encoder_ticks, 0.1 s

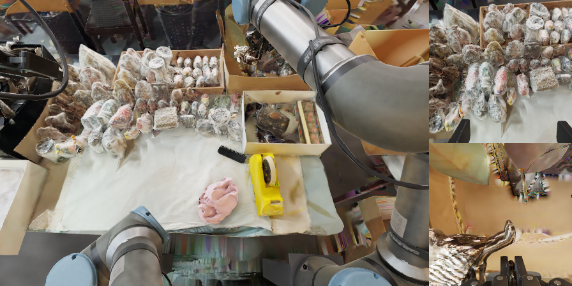R joints -69 -128 -61 -80 97 20, 741 -130 190, 0 10 -100, 1 -100 -10, 10. L joints -46 -55 -109 -85 72 42, 379 369 434, 49 0 -87, -2 -100 -1, 88. Camera 81 -4 750, 45 3 -89, 5 -100 -2
1264,594,1356,1133,3148,2280,10,1527,1423,809,1083,2868,2522,88

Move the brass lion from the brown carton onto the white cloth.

1306,620,1309,1157,3147,2322,0,1527,1423,809,1083,2868,2522,88
